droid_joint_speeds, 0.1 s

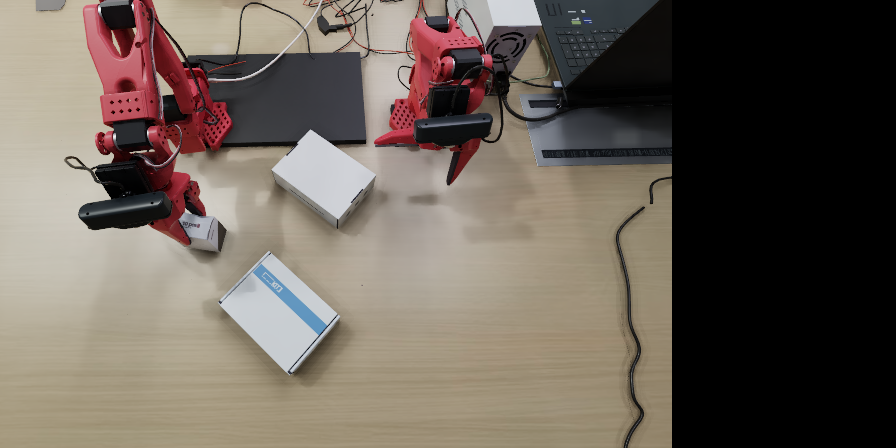R joints -7 -29 50 48 159, 181 -168 51, 36 3 -93, 90 -29 34, 38. L joints -2 -97 76 82 -93, 113 189 57, 47 3 -88, 4 100 6, 116. Camera 348 26 514, -34 2 -94, 4 100 1

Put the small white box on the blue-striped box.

[-0.01, -0.29, -0.65, 0.91, -0.01, 0.72, 0.00, 0.00, 0.00, 0.00, 0.00, 0.00]
